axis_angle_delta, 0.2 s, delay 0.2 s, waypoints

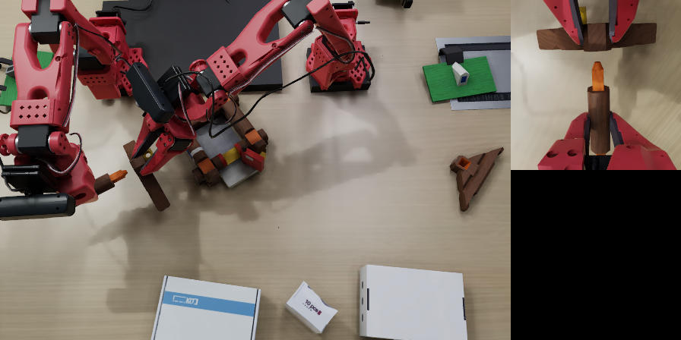R 207 -194 74, 0 -1 -100, 90 44 0, 19. L 174 -119 77, 39 -69 -61, -87 -49 1, 21. Camera 408 37 641, -36 1 -93, 4 100 -1

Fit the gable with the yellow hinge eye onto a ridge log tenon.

right position: 0.1 -0.1 0.0; gripper: 0.6
left position: 0.0 -0.4 0.2; rotation: 0.97 0.19 -0.15 0.2; gripper: 1.0
